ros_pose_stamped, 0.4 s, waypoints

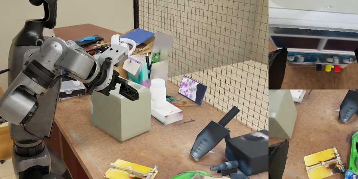R 163 -279 243, 73 32 -61, 38 -93 -3, 80. L 221 57 118, 24 -82 -52, -95 -31 5, 80. Camera -120 -972 555, 38 84 -38, 91 -41 0
right_pose: {position: {x: 0.1635, y: -0.2792, z: 0.2432}, orientation: {x: -0.882, y: -0.165, z: -0.430, w: 0.099}}
right_gripper: {position: 0.0798}
left_pose: {position: {x: 0.2206, y: 0.0571, z: 0.1183}, orientation: {x: 0.712, y: -0.500, z: 0.385, w: 0.306}}
left_gripper: {position: 0.0798}

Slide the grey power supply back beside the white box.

left_pose: {position: {x: 0.2047, y: 0.0152, z: 0.1214}, orientation: {x: 0.773, y: -0.419, z: 0.374, w: 0.295}}
